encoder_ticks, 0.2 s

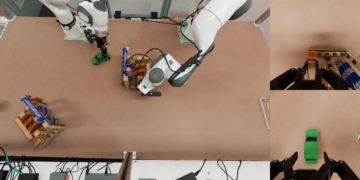R joints -11 -9 68 -156 -10 146 124, 247 -245 103, 12 -23 -97, -87 -49 1, 81. L joints -11 45 -30 -87 13 113 -44, 505 117 94, -26 0 -97, -1 -100 0, 31. Camera 839 24 935, -32 0 -95, -1 100 0
1922,1950,2817,274,1936,3708,3460,81,1918,2562,1702,1062,2192,3338,1550,31

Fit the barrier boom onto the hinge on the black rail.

1922,1950,2817,274,1936,3708,3460,82,1919,2558,1702,1054,2192,3342,1546,0
